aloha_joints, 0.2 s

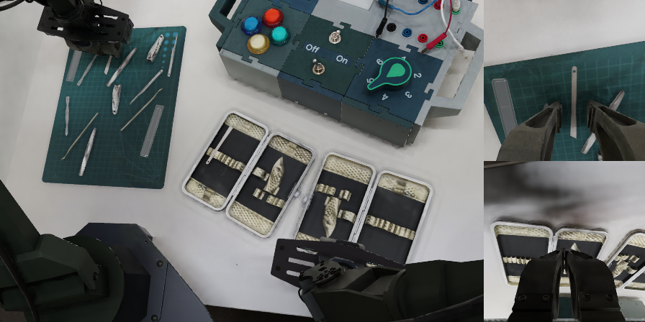R joints 90 15 45 -35 35 -49, 65 -4 51, 29 1 -96, 18 98 7, 0. L joints 14 34 15 -1 38 24, 409 390 15, 3 1 -100, -18 -98 -2, 22. Camera -4 -1 712, 28 19 -94, 5 -98 -18
[0.240, 0.587, 0.262, -0.016, 0.667, 0.423, 0.31, 1.563, 0.267, 0.779, -0.606, 0.604, -0.859, 0.00]

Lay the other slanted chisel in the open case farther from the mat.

[0.239, 0.589, 0.267, -0.017, 0.663, 0.422, 0.32, 1.563, 0.267, 0.779, -0.606, 0.604, -0.859, 0.00]
